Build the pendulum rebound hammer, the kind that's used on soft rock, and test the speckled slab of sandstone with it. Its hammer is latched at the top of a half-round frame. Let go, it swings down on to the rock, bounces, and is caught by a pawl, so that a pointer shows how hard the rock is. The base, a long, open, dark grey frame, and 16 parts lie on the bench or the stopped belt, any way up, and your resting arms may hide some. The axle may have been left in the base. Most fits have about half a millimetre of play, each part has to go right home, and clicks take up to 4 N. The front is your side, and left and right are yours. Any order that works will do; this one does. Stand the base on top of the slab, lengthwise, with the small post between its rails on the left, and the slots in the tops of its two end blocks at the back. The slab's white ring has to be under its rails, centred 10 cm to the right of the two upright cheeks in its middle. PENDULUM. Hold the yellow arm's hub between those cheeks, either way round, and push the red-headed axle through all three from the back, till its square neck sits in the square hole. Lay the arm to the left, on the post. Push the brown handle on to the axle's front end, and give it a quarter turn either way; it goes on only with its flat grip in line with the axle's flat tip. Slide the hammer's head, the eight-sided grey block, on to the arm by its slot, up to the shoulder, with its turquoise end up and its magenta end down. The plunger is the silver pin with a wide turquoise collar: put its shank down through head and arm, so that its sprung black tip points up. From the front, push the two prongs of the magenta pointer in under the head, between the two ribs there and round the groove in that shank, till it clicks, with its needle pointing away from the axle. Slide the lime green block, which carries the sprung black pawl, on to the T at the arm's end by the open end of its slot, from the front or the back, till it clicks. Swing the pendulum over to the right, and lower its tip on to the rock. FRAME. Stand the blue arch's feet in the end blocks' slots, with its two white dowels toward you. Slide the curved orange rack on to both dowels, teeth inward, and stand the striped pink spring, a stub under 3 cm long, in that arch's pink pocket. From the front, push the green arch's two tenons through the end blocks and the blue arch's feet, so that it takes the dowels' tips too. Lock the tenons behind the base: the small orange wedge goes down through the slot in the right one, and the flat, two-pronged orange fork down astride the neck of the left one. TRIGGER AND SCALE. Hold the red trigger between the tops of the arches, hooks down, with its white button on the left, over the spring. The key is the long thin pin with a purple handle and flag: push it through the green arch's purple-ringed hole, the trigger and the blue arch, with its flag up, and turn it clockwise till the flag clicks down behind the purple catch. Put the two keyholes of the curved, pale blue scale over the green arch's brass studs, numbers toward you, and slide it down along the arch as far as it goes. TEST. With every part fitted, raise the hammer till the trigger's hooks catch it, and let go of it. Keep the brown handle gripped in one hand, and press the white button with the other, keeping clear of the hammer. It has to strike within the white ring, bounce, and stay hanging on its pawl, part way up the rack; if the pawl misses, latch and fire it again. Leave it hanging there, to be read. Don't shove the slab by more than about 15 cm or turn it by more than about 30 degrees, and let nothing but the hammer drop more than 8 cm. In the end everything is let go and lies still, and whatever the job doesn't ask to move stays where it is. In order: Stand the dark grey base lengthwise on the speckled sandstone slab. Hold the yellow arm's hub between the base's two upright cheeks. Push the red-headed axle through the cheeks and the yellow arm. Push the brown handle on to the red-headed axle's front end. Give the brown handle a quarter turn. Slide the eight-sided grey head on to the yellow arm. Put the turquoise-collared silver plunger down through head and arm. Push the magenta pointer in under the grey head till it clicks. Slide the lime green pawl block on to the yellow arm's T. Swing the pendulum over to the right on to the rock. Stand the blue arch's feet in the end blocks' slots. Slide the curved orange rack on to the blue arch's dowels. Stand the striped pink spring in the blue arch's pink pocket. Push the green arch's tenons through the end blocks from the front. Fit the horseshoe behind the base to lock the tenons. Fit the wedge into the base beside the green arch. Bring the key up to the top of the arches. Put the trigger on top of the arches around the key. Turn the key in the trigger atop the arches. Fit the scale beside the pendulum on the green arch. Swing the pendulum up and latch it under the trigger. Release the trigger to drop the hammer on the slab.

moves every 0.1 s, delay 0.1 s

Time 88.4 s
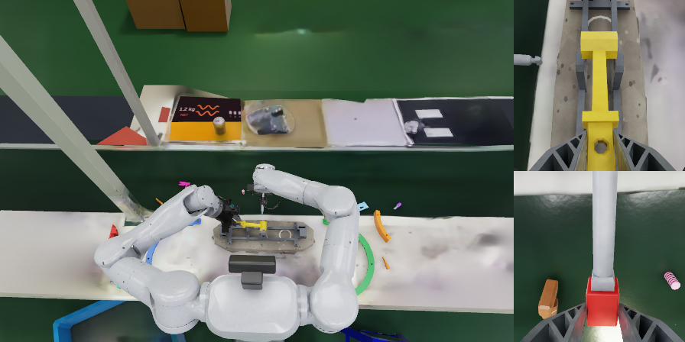C557 R500800416496596528400495505020e558708354 L476790374553585499499499400018e386730323

R500506493
R499506493499499498490
R501506493
R500506494
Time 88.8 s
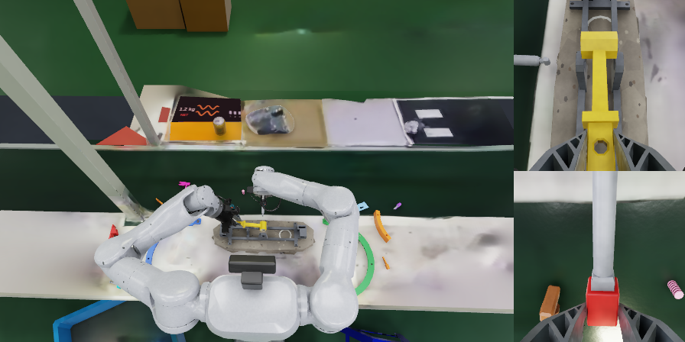C557 R500801414498596528400497504020e558709354 L476790374553585499499499400018e386730323

R500506493500498499490
R501506494
R501506494499499498490
R501505494e497498501
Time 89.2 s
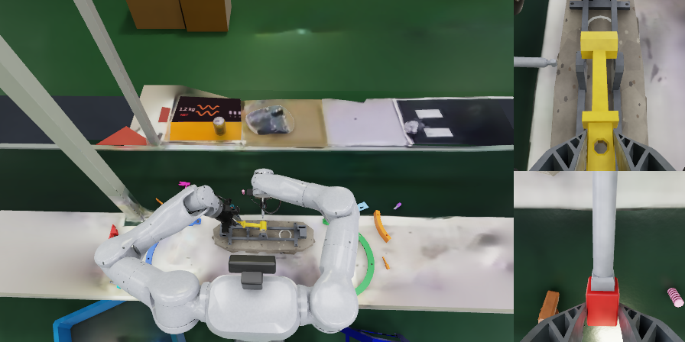C557 R500803412499596528400498503020e558709354 L476790374553585499499499400018e386730323

R500505494
R500504495500498499490
R499503496
R500502497
